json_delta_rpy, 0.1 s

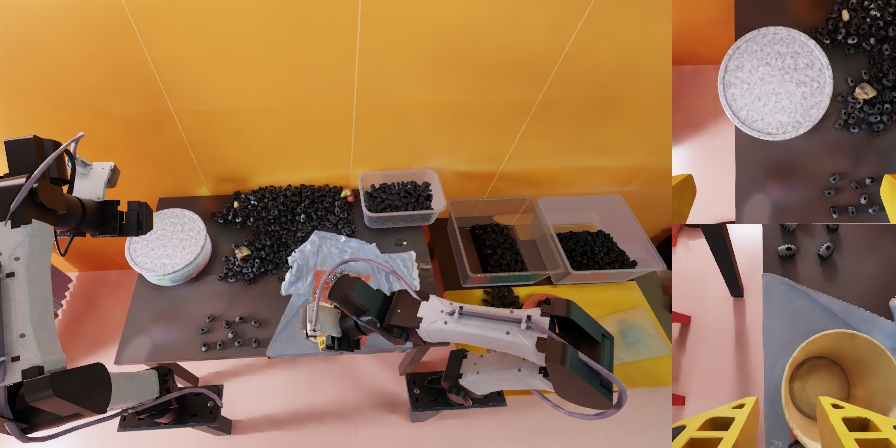R 113 -24 105, 10 62 -78, 99 -3 10, 28. L 280 354 318, 49 -1 -87, -1 -100 0, 94. Camera -133 -35 885, 56 -4 -83, -6 -100 0

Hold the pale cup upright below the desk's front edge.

{"right": {"position": {"x": 0.3, "y": 3.2, "z": -2.2}, "rotation": {"roll": 0.2, "pitch": 0.1, "yaw": 0.0}}}
